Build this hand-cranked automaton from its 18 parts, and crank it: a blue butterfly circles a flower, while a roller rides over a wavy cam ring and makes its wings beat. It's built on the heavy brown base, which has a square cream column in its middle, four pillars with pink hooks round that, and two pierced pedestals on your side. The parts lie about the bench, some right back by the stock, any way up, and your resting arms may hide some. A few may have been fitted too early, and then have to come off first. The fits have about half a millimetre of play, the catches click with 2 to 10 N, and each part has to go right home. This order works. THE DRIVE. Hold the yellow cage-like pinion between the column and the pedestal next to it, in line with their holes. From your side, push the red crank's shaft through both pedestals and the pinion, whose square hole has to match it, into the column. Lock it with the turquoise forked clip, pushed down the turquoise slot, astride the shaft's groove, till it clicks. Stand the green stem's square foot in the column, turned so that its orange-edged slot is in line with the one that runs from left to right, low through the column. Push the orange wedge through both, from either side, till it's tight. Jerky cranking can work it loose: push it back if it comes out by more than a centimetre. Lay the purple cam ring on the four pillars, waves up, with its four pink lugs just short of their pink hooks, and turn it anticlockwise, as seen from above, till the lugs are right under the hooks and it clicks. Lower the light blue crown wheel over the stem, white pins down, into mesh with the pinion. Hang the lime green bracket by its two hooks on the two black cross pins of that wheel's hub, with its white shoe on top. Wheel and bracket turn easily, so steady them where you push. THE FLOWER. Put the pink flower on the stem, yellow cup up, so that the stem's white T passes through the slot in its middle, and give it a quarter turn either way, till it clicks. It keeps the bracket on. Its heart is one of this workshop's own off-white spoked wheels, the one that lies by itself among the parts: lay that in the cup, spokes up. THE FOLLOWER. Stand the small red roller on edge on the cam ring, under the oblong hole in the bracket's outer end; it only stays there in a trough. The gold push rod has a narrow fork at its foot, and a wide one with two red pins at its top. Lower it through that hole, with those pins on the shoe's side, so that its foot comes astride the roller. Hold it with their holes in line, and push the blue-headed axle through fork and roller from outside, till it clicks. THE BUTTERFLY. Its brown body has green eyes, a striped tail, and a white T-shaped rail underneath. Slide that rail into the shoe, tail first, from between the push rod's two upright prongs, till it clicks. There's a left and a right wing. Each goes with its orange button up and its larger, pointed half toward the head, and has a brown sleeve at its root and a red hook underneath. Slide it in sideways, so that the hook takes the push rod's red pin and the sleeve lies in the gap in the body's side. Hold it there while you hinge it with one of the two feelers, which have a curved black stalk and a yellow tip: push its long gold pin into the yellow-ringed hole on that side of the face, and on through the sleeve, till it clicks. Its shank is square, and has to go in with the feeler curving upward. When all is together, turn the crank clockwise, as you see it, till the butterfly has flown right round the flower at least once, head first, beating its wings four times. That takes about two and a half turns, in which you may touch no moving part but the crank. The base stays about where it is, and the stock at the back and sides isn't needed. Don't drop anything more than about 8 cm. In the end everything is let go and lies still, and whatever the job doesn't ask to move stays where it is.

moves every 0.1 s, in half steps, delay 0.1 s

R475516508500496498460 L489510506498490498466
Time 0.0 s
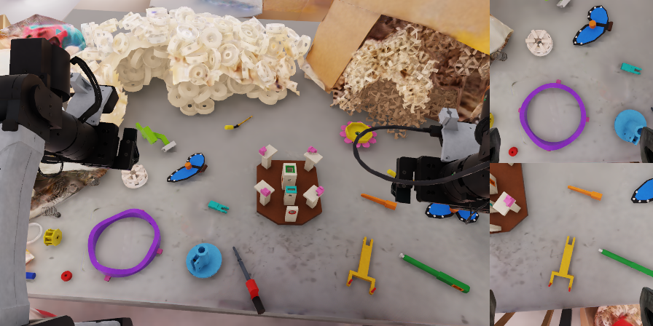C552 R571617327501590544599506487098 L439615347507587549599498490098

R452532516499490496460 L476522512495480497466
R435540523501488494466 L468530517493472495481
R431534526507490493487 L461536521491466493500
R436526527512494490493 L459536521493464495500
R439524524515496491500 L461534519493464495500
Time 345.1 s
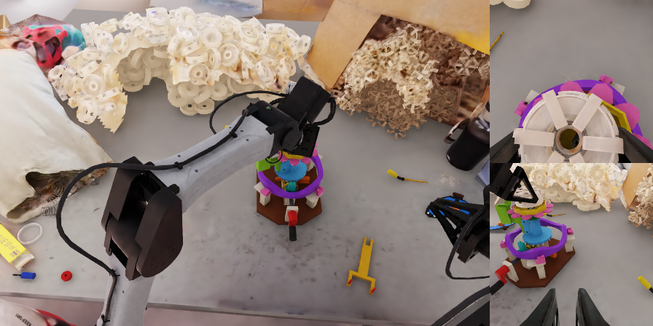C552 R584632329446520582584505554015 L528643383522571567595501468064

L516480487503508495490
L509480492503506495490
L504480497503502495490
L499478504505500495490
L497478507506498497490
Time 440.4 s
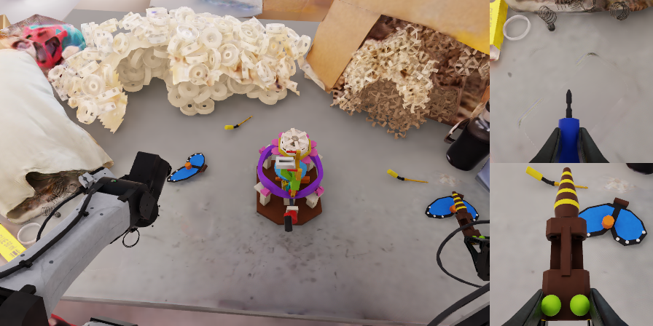C552 R614661328491558581600503509030 L425659342438569536563517576013

R430468532510464509490 L561462516490524516490
R428466530510464509490 L564464518490524516490
R425464527510464509490 L563464516491524518490
R427462524512464508490 L567466515491524518490
R427462522512464510490 L569466515493524519490
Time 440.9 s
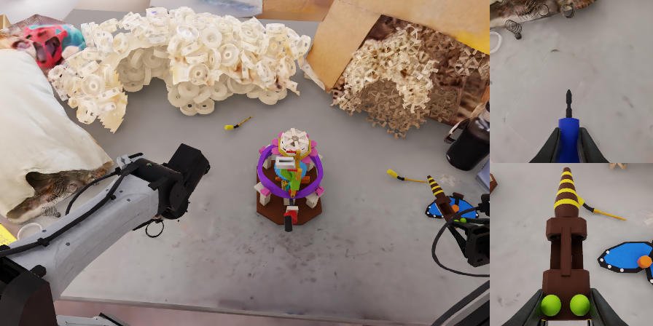C552 R604655334474553580596502530030 L442654347443569545576524560013

R428462520512466510490 L571468512493524519490
R428462518510466512490 L571470512495524519490
R443470510508476511490 L542478507497516517490
R450474506506480511490 L541480505497516517490
R456476503506484511490 L552480506497518517490
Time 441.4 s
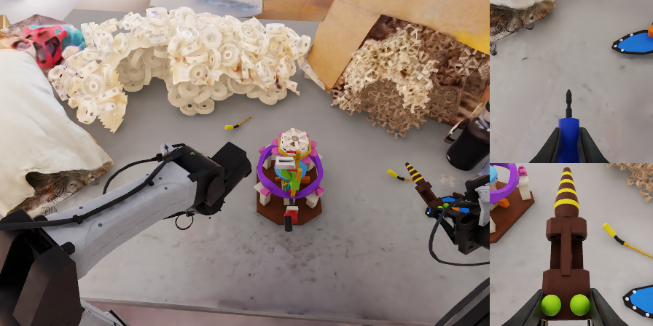C552 R596650338460548578589501545030 L457650349447568551583530546013

R454472506506482509490 L571476510497522519490
R462476504506486509490 L552482508499518516490
R462476502506486509490 L547484504499516516490
R462476500504486510490 L551486502499518516490
R458474503506482509490 L572484506499522518490
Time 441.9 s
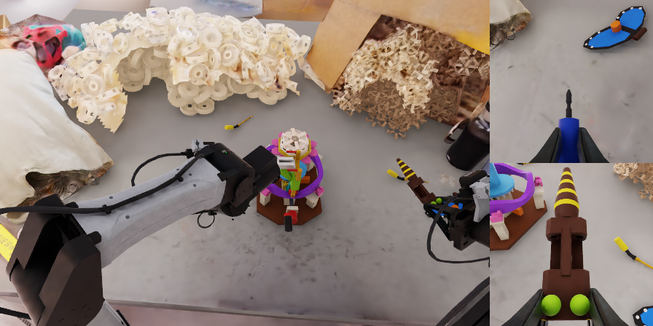C552 R591647339455545577586500551030 L471648350451567556587535534013

R464476502504486510490 L553488503501518516490
R464476502504486512490 L551492502501516516490
R462478500504486512490 L555492499499518518490
R458472503506484511490 L573492502501522518490
R464476500504486512490 L555496501501518516490
